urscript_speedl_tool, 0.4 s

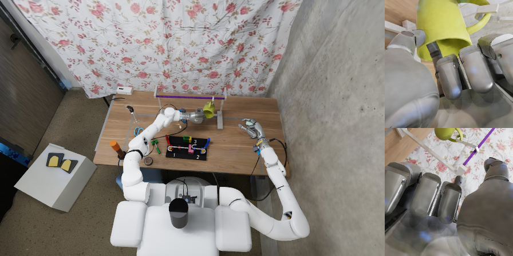R 307 1072 667, -84 28 46, -53 -30 -79, 43, tips -65 -135 237, -61 -188 238, -29 -143 139, -8 -144 135, 11 -149 126. L 81 1254 873, 40 32 86, 91 -24 -33, 2, tips -57 161 215, -57 171 217, -33 154 124, -12 156 120, 8 162 113. Camera 1420, 0 86 51, 100 0 0

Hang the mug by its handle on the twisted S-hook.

speedl(in_tool([0.000, 0.000, 0.000, 0.00, 0.00, 0.00]), a=5) # right
rq_move(135) # right
set_thumb([0.000, 0.000, 0.000]) # right
set_index([0.000, 0.000, 0.000]) # right
set_middle([0.000, 0.000, 0.000]) # right
set_ring([0.000, 0.000, 0.000]) # right
set_little([0.000, 0.000, 0.000]) # right
speedl(in_tool([-0.016, 0.003, -0.012, 0.00, 0.00, 0.00]), a=5) # left
rq_move(255) # left
set_thumb([0.000, 0.000, 0.000]) # left
set_index([0.000, 0.000, 0.000]) # left
set_middle([0.000, 0.000, 0.000]) # left
set_ring([0.000, 0.000, 0.000]) # left
set_little([0.000, 0.000, 0.000]) # left
